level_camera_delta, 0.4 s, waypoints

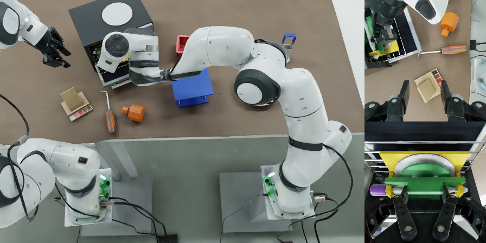R -285 1013 802, -25 77 59, -92 1 -40, 62. L -402 874 644, 34 94 3, 10 0 -99, 45. Camera 1165, -1 91 42, 100 1 0

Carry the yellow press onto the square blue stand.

R544481445499501501460 L500500500
